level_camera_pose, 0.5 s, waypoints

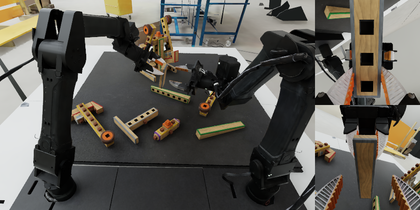R 78 338 581, -90 3 44, 38 -46 80, 63. L 17 314 592, 87 45 -19, 40 -44 80, 31. Camera 557, 0 64 77, 100 -1 0
R520584395410503544538454580063 L504578398587545481540456580031

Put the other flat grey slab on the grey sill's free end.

R520583395411500545539451578063 L504572397589543483539450577019
